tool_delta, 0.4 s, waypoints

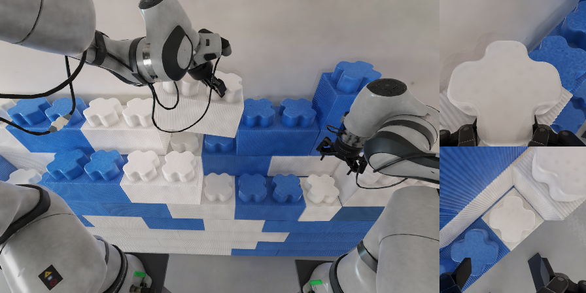R 395 605 447, 11 99 13, 73 0 -68, 89. L -19 418 639, 34 86 37, 67 6 -74, 57. Camera 1603, -1 74 67, 100 2 0

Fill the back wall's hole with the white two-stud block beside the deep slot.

R499500500499500500501 L500500482499499499460
